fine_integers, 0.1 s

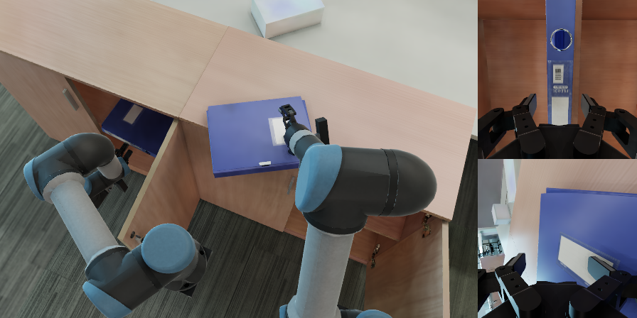R 499 135 74, 59 50 -64, -49 -41 -77, 84. L 381 740 -388, 100 -7 0, 0 0 -100, 60. Camera -133 15 1213, 37 16 -91, 39 -92 0
49926,13496,7361,-20919,9681,-4578,8439,38082,74034,-38805,-11768,12621,-12625,5999

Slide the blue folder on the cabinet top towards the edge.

49611,13721,7158,-20959,9695,-4518,8454,38098,74062,-38769,-11745,12646,-12632,6007
